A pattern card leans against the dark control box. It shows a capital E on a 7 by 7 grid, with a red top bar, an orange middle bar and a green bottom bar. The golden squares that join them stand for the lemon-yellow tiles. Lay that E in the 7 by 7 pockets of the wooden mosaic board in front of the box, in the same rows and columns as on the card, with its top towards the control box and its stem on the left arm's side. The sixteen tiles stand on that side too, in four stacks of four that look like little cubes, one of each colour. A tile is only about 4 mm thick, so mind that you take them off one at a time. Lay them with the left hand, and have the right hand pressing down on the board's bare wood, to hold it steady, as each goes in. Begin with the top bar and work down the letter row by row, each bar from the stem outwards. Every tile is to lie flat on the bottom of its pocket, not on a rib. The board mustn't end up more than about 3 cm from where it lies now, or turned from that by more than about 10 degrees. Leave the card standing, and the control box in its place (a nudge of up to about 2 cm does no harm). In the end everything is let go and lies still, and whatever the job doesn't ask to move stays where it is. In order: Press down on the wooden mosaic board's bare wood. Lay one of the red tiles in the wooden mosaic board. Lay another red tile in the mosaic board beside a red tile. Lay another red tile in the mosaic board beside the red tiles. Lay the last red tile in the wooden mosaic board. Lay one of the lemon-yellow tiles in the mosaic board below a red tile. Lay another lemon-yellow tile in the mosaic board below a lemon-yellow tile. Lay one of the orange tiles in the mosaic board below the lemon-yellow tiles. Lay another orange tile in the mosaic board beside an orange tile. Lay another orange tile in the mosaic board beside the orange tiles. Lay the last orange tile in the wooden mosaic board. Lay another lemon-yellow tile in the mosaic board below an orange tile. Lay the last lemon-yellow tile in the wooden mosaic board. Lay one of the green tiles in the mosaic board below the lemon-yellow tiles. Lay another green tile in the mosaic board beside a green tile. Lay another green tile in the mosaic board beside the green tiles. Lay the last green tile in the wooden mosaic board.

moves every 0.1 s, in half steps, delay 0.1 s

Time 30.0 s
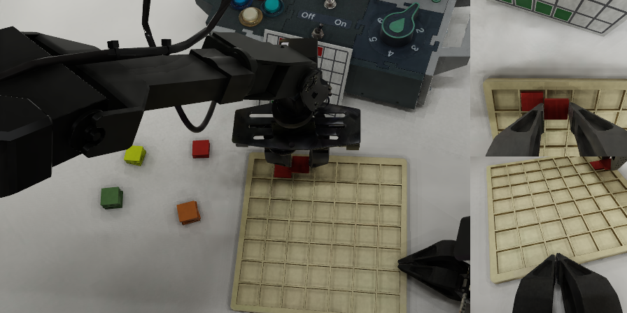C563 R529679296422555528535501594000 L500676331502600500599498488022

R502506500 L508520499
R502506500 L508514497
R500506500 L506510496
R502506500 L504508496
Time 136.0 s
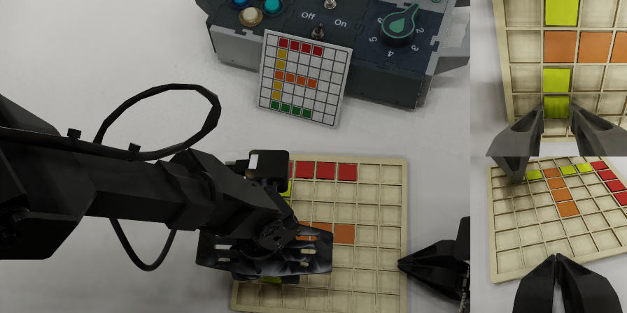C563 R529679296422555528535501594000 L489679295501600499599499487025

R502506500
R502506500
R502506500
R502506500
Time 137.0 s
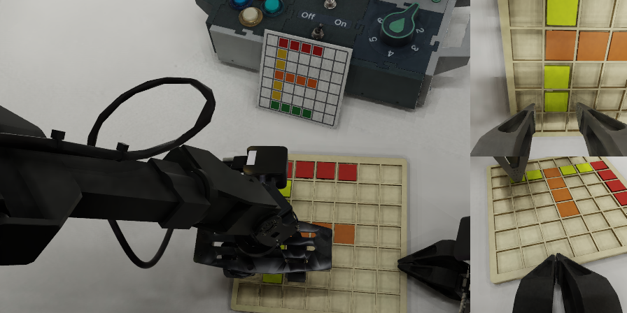C563 R529679296422555528535501594000 L487675297501600499599498488050

R502506500 L418482536500492500500
R502506500 L430486527500494500500
R502506500 L432490525500494502500
R502506500 L426492527498494502500
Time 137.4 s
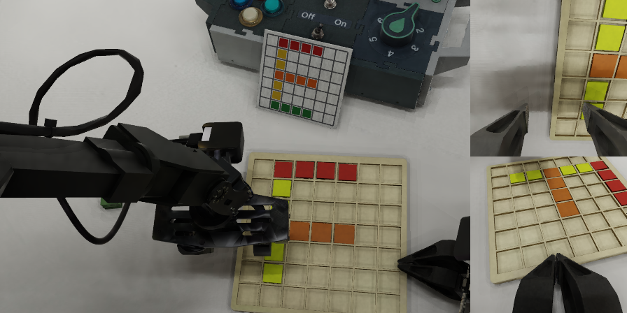C563 R529679296422555528535501594000 L475673303502600500600498492051

R502506500 L422492529498494502500
R502506500 L420494532498492500500
R502506500 L420496530
R502506500 L418498530500494500500
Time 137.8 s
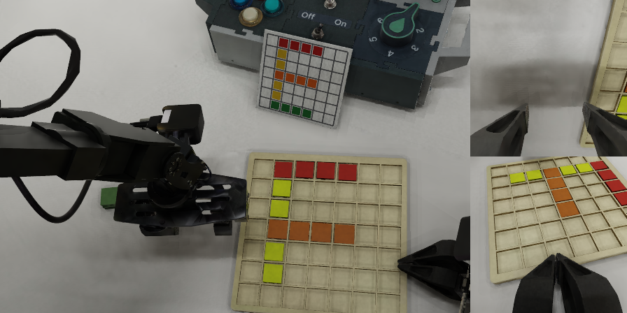C563 R529679296422555528535501594000 L463671310501600500600499494051

R502506500 L418500530500492500500
R502506500 L418502528498492500500
R502506500 L422502529500492500500
R502506500 L424506529500494500500
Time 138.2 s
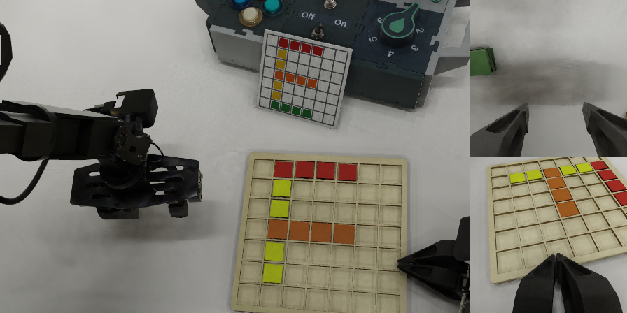C563 R529679296422555528535501594000 L449671315501600500600499498051

R502506500 L430508531500494500500
R502506500 L438508530500494500500
R502506500 L448510526500494500500
R502506500 L457510521
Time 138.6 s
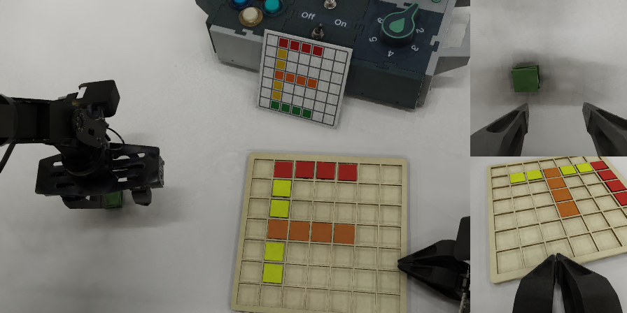C563 R529679296422555528535501594000 L439673320501600500600499501051

R502506500 L465508518500496500500
R502506500 L471508516
R502506500 L475506514
R502506500 L483504509500498500500
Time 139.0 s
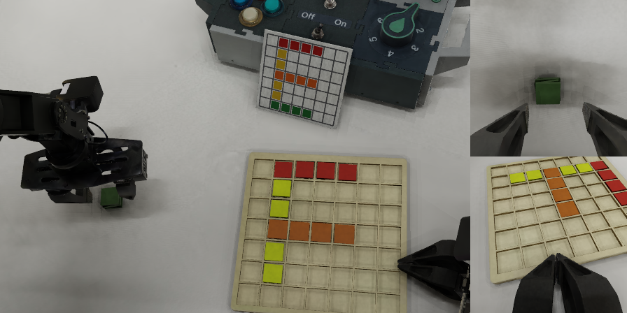C563 R529679296422555528535501594000 L434674322501600499600499502051

R502506500 L489508509
R502506500 L492512507
R502506500 L495516508
R502506500 L495516508
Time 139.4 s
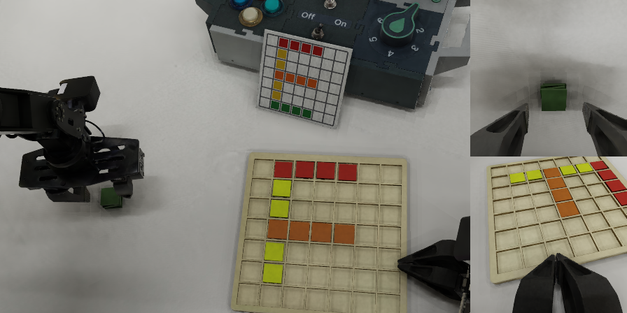C563 R529679296422555528535501594000 L433676323501600499600499503051

R502506500 L495510508
R502506500 L494504504
R502506500 L494500502
R502506500 L494500502
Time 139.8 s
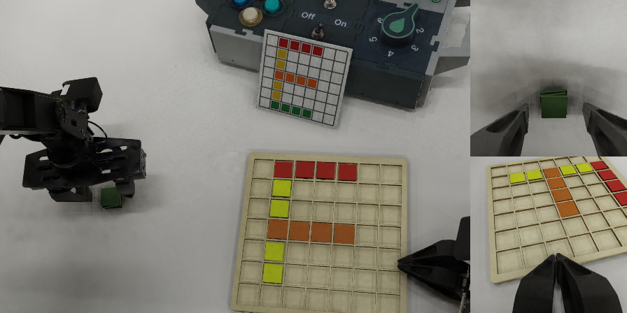C563 R529679296422555528535501594000 L433677324501600499600499503051

R502506500 L494500502
R502506500 L494500502
R502506500 L496500502
R502506500
R502506500
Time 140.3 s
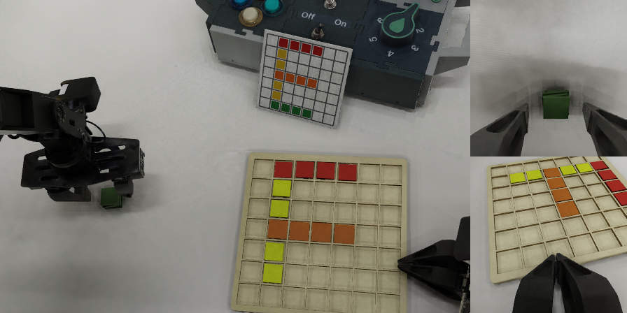C563 R529679296422555528535501594000 L433677324501600499600499503051

R502506500
R502506500 L498500500500498500463
R502506500 L500500500500500500463
R502506500 L500500500500500500476
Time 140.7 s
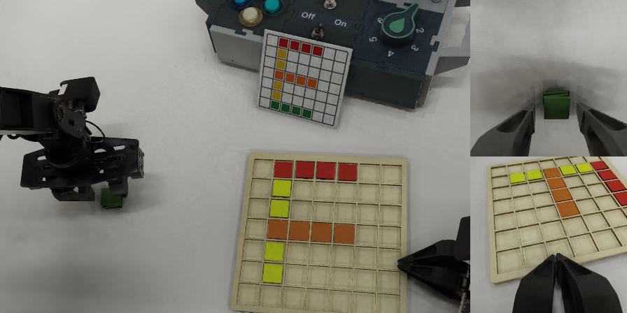C563 R529679296422555528535501594000 L433677324501600499600499503022

R502506500 L500500500500500500492
R502506500 L500500500500500500492
R502506500 L500500500500500500492
R502506500 L500490500
R502506500 L500482500
R502506500 L500448502
R502506500 L500418504
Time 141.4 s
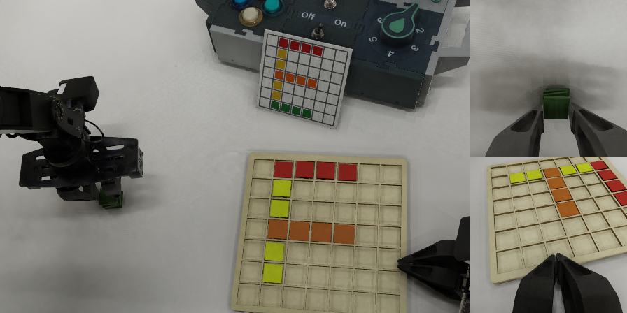C563 R529679296422555528535501594000 L433674324501600499600499503022

R502506500 L500434502
R502506500 L500468500
R502506500 L500490502
R502506500 L500494502
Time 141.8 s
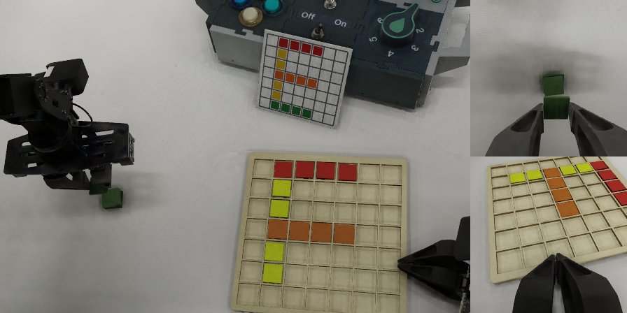C563 R529679296422555528535501594000 L433667324501600499600499503022

R502506500 L500496502
R502506500 L500496502
R502506500 L500496504
R502506500
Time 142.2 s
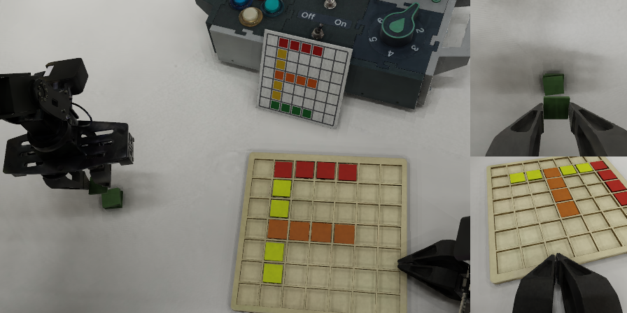C563 R529679296422555528535501594000 L433667324501600499600499503022

R502506500
R502506500
R502506500
R502506500 L523498484500502500490
R502506500 L544498469500506500490
R502506500 L565502453500510500490
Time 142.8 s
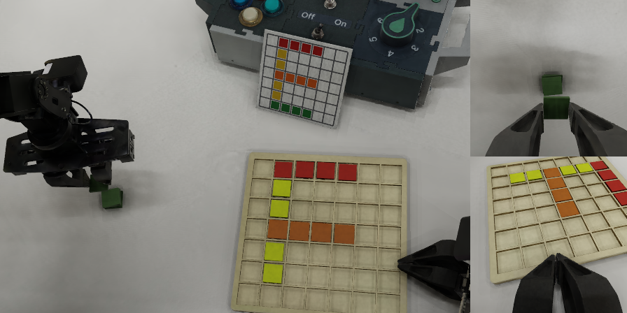C563 R529679296422555528535501594000 L435665323501600500600499504022

R502506500 L572508443498510500490
R502506500 L561510448496508500490
R502506500 L559512448496508500490
R502506500 L560514446496506502490
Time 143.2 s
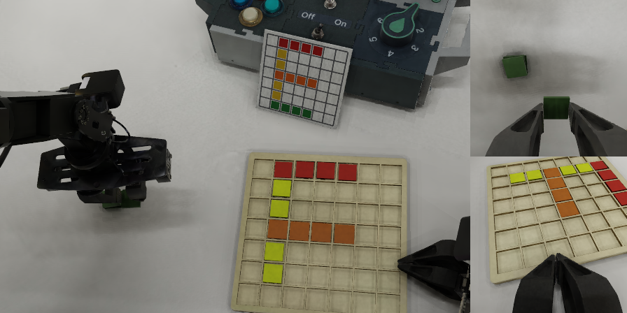C563 R529679296422555528535501594000 L447666316502600500600498500022

R502506500 L564516443498508502490
R502506500 L566518439498510500490
R502506500 L564518439498510500490
R502506500 L564518439496508502490
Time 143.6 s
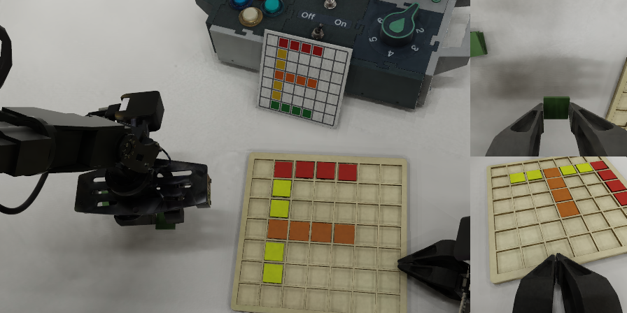C563 R529679296422555528535501594000 L459668309502600501600498497022

R502506500 L543516453496506502490
R502506500 L539520451494506502490
R502506500 L545524449496506502490
R502506500 L556526440496508504490
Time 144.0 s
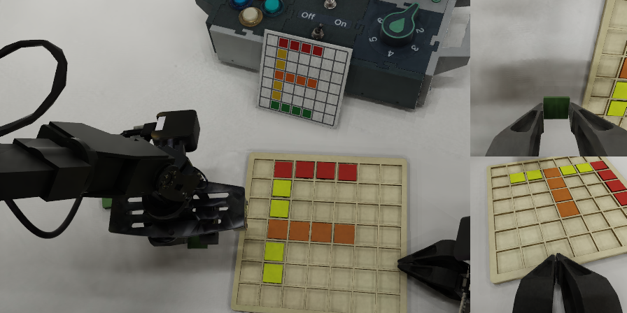C563 R529679296422555528535501594000 L469669302503600501600498495022

R502506500 L560528438496510504490
R502506500 L558526446496510502490
R502506500 L553522456498508502490
R502506500 L532516472
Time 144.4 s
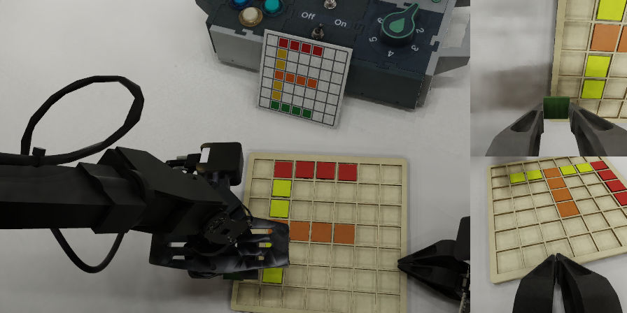C563 R529679296422555528535501594000 L480673293502600500600498491022

R502506500 L524516476498506502490
R502506500 L523516478
R502506500 L522516476
R502506500 L521516479
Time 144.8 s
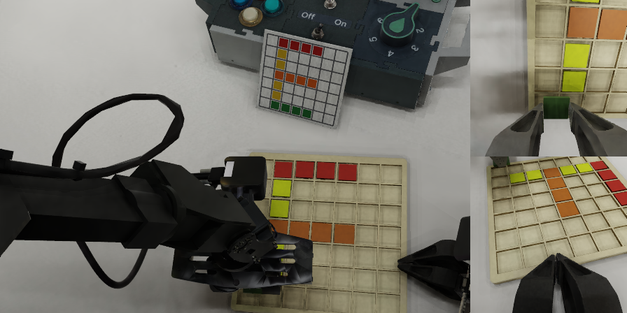C563 R529679296422555528535501594000 L484674290502600500599498489022

R502506500 L515514481498504502490
R502506500 L511512485
R502506500 L507514489
R502506500 L504520494
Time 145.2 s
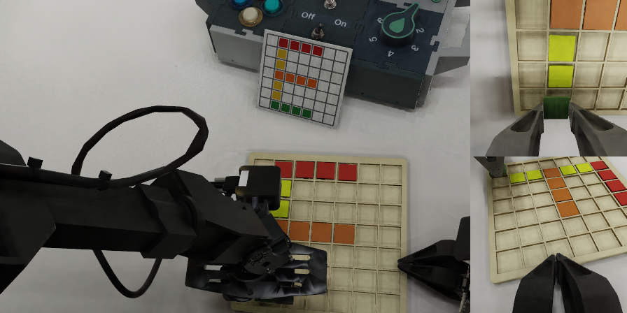C563 R529679296422555528535501594000 L487676288502600500599498488022

R502506500 L504522498
R502506500 L502520496
R502506500 L500514496
R502506500 L498508494
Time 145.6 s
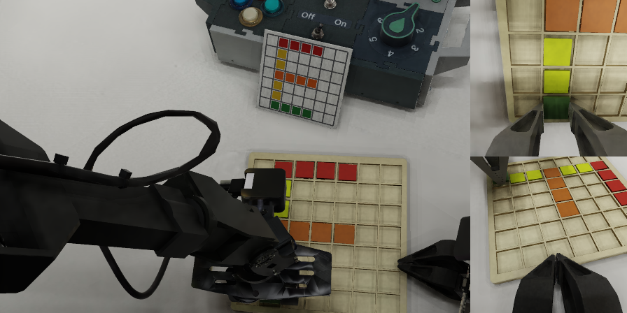C563 R529679296422555528535501594000 L488678289502600500599498488022

R502506500 L498506494
R502506500 L498506494
R502506500 L495506492
R502506500 L498504494
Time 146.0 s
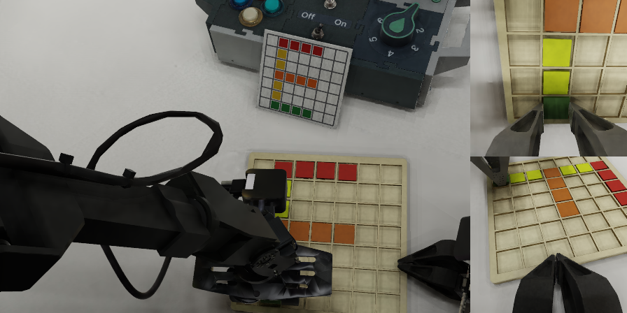C563 R529679296422555528535501594000 L488678289501600499599499488022

R502506500 L498502496
R502506500 L498502498
R502506500 L496502498
R502506500
R502506500
R502506500
R502506500 L496500498500502500490
R502506500 L496500498
R502506500
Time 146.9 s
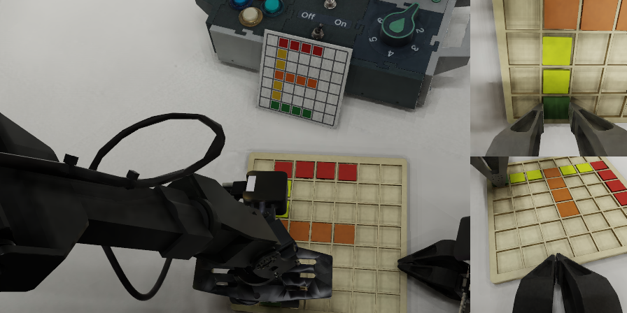C563 R529679296422555528535501594000 L488679288501600499599499487022

R502506500
R502506500
R502506500
R502506500
